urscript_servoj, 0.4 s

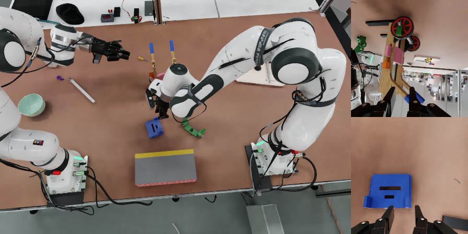R joints 41 23 26 -129 9 164 -47, 206 46 82, -7 32 -95, 97 25 1, 37. L joints -10 20 -2 -120 -76 106 -49, 499 188 221, -18 -92 -34, 98 -16 -10, 25. Camera -264 -18 1050, 42 -2 -91, -8 -100 -1
servoj([0.7227, 0.3933, 0.4522, -2.2505, 0.1544, 2.8659, -0.8216]) # right
rq_move(148) # right
servoj([-0.1807, 0.3556, -0.0345, -2.0871, -1.3270, 1.8423, -0.8512]) # left
rq_move(184) # left

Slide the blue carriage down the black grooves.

servoj([0.7714, 0.4847, 0.4095, -2.2056, 0.1304, 2.9188, -0.8041]) # right
rq_move(147) # right
